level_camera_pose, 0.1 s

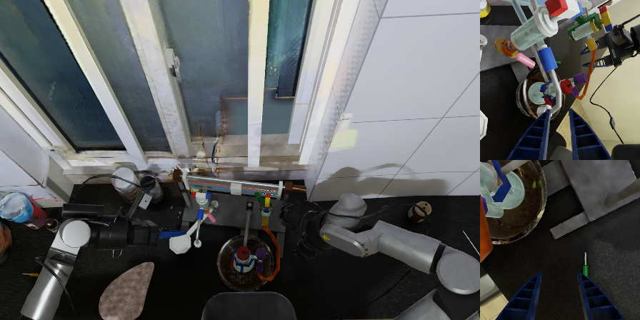R 162 1154 297, -25 97 6, 54 8 84, 40. L -185 1058 310, 88 45 13, 46 -79 -40, 20. Camera 1316, -1 89 45, 100 2 0
R541789324475597506554508584040 L454764328588545513546421460020

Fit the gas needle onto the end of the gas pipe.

R553804326476597511554504584041 L454764328588545513546421460022
